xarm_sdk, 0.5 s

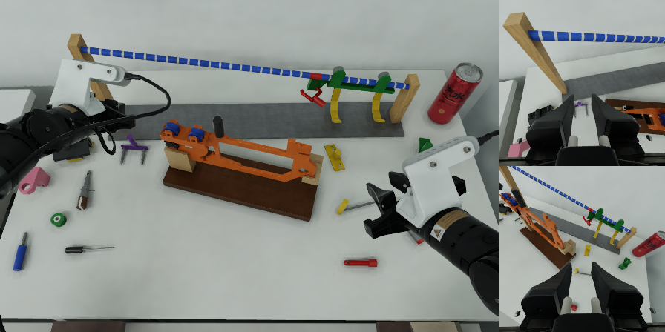R 249 -201 204, 76 26 -60, 41 -91 12, 31. L 422 258 178, 75 -11 -65, -17 -98 -3, 27. Camera -4 -7 705, 50 2 -87, 1 -100 -1
right.set_servo_cartesian([249.4, -200.9, 203.7, 169.0, -52.4, 33.0])
right.set_gripper_position(297)
left.set_servo_cartesian([421.6, 258.0, 178.4, -176.9, -49.2, -12.1])
left.set_gripper_position(259)

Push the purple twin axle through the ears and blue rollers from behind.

right.set_servo_cartesian([249.4, -201.1, 203.5, 168.9, -52.2, 33.0])
right.set_gripper_position(287)
left.set_servo_cartesian([417.0, 281.0, 82.1, -179.1, -35.7, -3.5])
left.set_gripper_position(257)
